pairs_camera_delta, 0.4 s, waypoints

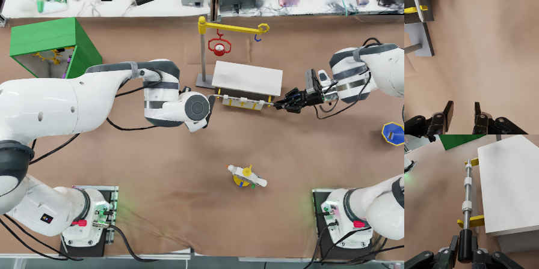R 335 -128 1050, -82 20 54, 19 -80 58, 19. L -91 -121 971, -21 -14 97, -29 96 8, 30. Camera 1051, -2 -32 -95

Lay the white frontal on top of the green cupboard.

R: position x=+0 y=+0 z=+0 rotation rx=+0.0 ry=+0.1 rz=+0.0 grip=-19 | L: position x=+171 y=+0 z=+17 rotation rx=+11.5 ry=+15.0 rz=-2.9 grip=-1
